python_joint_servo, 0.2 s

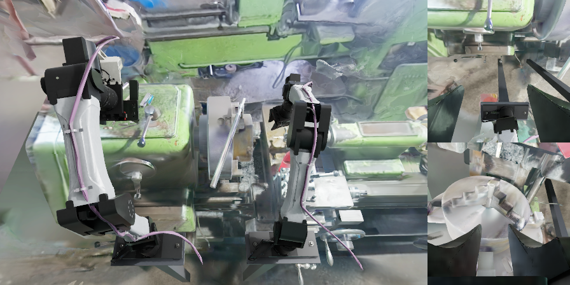R joints -9 140 110 -51 -2 69, 491 -251 197, 16 1 -99, -97 -20 -16, 36. L joints 12 84 111 -87 6 9, 272 255 538, 51 0 -86, 2 -100 1, 87. Camera -154 -3 1089, 53 1 -85, -1 -100 -2
right.servo_j([-0.161, 2.439, 1.919, -0.889, -0.030, 1.213])
right.gripper.move(0.036)
left.servo_j([0.210, 1.467, 1.945, -1.521, 0.104, 0.152])
left.gripper.move(0.087)

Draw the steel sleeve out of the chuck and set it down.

right.servo_j([-0.145, 2.529, 1.949, -0.824, -0.032, 1.325])
